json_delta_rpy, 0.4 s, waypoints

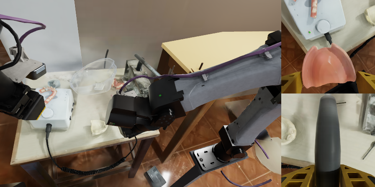R 157 -3 69, 47 8 -88, 20 -98 2, 24. L 192 262 189, 20 -14 -97, -57 -82 0, 60. Camera -105 123 549, 59 -32 -74, -31 -94 16

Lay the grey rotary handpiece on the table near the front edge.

{"right": {"position": {"x": -0.2, "y": 8.0, "z": 25.0}, "rotation": {"roll": 2.8, "pitch": -0.3, "yaw": 23.5}, "grip": 0.19}, "left": {"position": {"x": 0.1, "y": 0.1, "z": 0.0}, "rotation": {"roll": 0.0, "pitch": 0.1, "yaw": -0.1}, "grip": 0.60}}
